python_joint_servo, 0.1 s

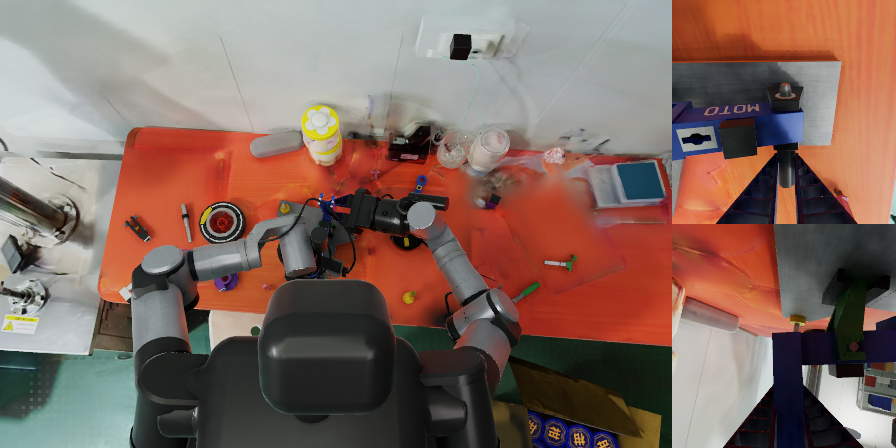R joints -35 -32 30 -70 -106 46 -5, 458 -18 104, 32 81 -49, -95 25 -20, 20. L joints -58 32 -67 -99 54 88 117, 301 57 39, -1 -1 -100, -97 25 0, 15. Camera 41 -34 1244, 31 0 -95, -1 -100 0
right.servo_j([-0.603, -0.565, 0.519, -1.215, -1.849, 0.800, -0.080])
right.gripper.move(0.020)
left.servo_j([-1.011, 0.554, -1.162, -1.725, 0.940, 1.532, 2.045])
left.gripper.move(0.015)

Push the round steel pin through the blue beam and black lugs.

right.gripper.move(0.000)
left.servo_j([-1.010, 0.557, -1.162, -1.731, 0.939, 1.528, 2.046])
left.gripper.move(0.000)
